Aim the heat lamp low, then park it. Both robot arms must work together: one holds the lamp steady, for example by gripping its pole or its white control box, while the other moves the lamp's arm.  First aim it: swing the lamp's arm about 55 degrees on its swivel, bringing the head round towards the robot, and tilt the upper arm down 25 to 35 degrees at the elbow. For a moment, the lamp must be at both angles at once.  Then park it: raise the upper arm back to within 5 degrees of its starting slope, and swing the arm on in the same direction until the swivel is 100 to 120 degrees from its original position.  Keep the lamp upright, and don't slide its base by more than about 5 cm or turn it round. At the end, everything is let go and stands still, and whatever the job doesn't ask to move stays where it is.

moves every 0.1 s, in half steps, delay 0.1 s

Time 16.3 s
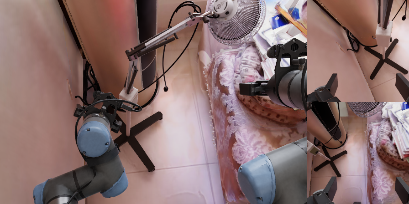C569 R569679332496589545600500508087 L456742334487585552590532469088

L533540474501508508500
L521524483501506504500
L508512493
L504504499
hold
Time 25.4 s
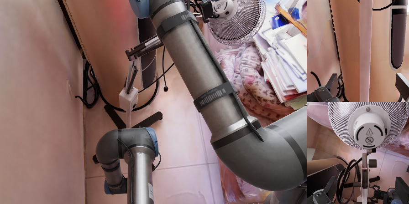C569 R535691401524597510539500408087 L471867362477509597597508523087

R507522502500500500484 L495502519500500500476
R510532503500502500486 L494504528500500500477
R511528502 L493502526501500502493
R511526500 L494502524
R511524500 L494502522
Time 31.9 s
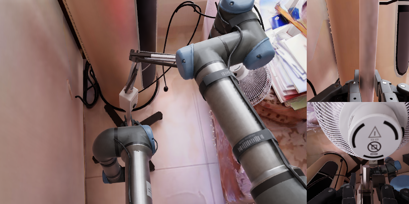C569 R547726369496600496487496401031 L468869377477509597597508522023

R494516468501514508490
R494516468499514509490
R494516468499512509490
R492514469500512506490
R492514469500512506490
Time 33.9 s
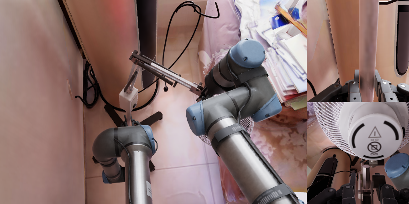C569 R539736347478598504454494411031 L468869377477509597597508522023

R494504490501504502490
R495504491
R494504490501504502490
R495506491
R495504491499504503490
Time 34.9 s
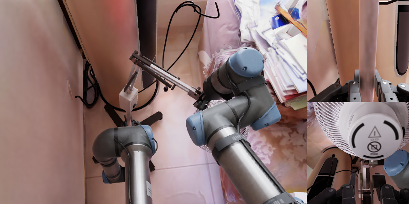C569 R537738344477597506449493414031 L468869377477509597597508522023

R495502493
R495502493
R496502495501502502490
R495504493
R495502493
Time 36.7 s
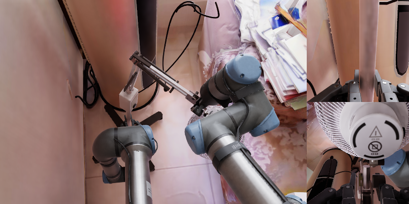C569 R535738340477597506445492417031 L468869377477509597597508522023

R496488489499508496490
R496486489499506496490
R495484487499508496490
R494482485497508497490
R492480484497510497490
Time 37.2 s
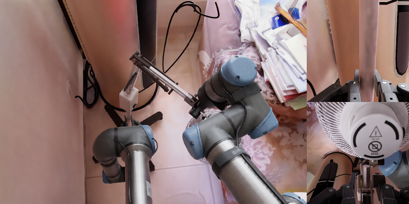C569 R534736336480598505440492420031 L468869377477509597597508522023

R490480480496510495490
R488478479498512494490
R488476479495512493490
R486476482495512493490
R486476482496512495490
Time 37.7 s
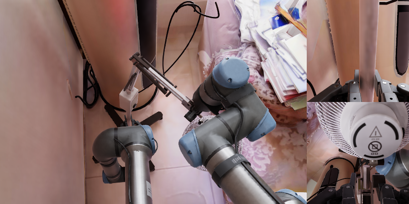C569 R531733331484599502434491426031 L468869377477509597597508522023

R484476481496512495490
R484474481496512495490
R482476481496512495490
R483476483496512495490
R481476484494512496490
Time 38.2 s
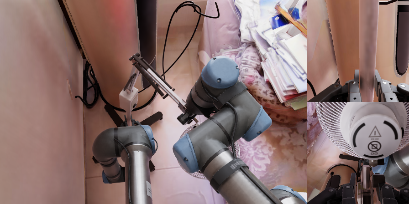C569 R528729326489599499427491433031 L468869377477509597597508522023

R481474484494512496490
R479476485495512498490
R479476485497512497490
R477474485495512498490
R477474485495512498490
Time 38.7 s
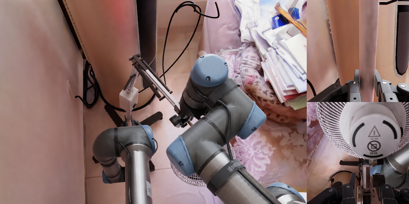C569 R524726322493600495420491440031 L468869377477509597597508522023

R475474486495512498490
R475474486495512498490
R473474487495512498490
R474474489495510498490
R474476489495510498490
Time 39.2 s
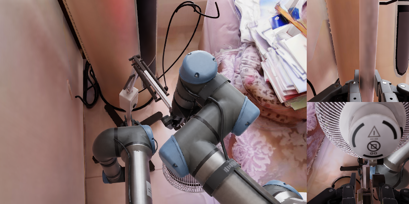C569 R519721318495599490415490449031 L468869377477509597597508522023

R474476489495510498490
R472476489493512498490
R472476489493512498490
R473476491493512498490
R473476491495512498490
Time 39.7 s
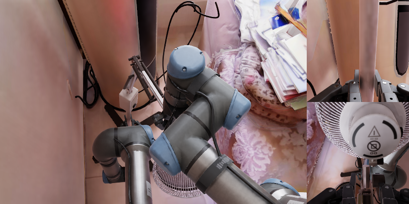C569 R514717315497599484410490457031 L468869377477509597597508522023

R473476491493512498490
R471476492493512498490
R471476492493512498490
R470474495493512498490
R472474494493512498490
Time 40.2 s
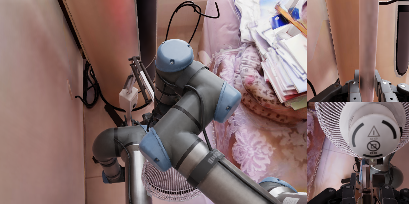C569 R508713312498598479406491466031 L468869377477509597597508522023

R471476496494512500490
R470476495494512500490
R471476496494512500490
R471476496493510498490
R471476498494510500490
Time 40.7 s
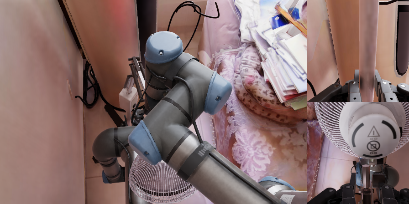C569 R502709311497596473404490475031 L468869377477509597597508522023

R471476498494512500490
R470476499492512501490
R470476499492512501490
R472478500494510500490
R477480501496510500490
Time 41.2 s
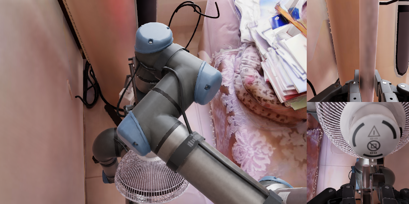C569 R496705310496594467402490484031 L468869377477509597597508522023

R481482501496508500490
R481484501496506501490
R487488501
R493490503
R496492501
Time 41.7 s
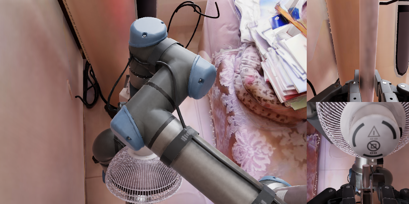C569 R493703310495593464401491489031 L468869377477509597597508522023

R496492501
R498494501
R498494501
R498494501
R498494501
R498494501
R498494501
R498494501
R498494501
R498494501
R499496503501502502540 L499500498500498500540
R501496502501502502540 L501498497500498500540
R501492502501500502540 L502496495500498500540
R503494503500500500540 L504494494500500500540
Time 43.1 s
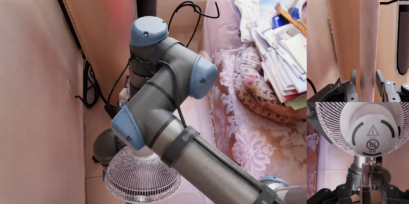C569 R493703310494593465401490490048 L468869376476509597597508523039

R503484507500500500532 L504488488500502500540
R503476512500500500519 L506482483500502500529
R503470512499500498506 L507478480500500500516
R503470514 L507478480
R504478511 L505484485
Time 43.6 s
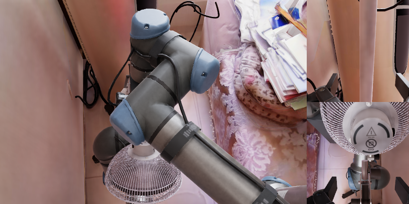C569 R493698312494593464401489490087 L469866373477509597597508523087

R503478512 L507484484
R504478509 L506482483
R503472514 L508478477
R505472513 L507478480
R503470514 L507480480
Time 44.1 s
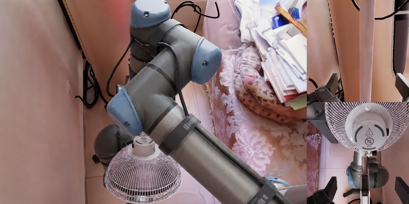C569 R494692314494593464401490490087 L470862369476509597597508523087

R503470514 L507480480
R503478512 L506484483
R503490507 L505490492
L501496497
hold
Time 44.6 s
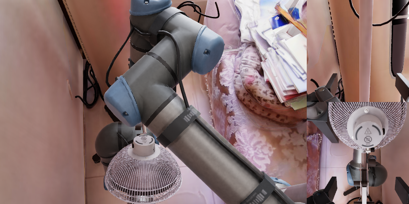C569 R494687316494593464401490490087 L471859366476509597597508523087

hold
hold
hold
hold
hold
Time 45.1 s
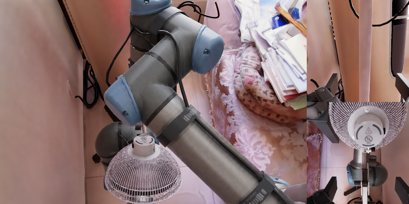C569 R494687316494593464401490490087 L471858366476509597597508523087

hold
hold
hold
hold
hold
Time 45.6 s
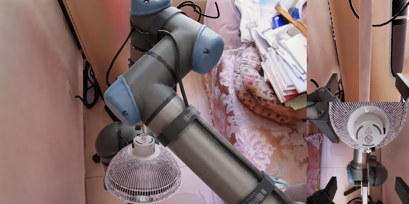C569 R494687316494593464401490490087 L471858366476509597597508523087

hold
hold
hold
hold
hold
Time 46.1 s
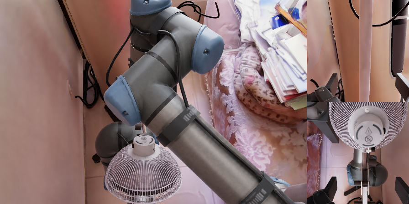C569 R494687316494593464401490490087 L471858366476509597597508523087

done
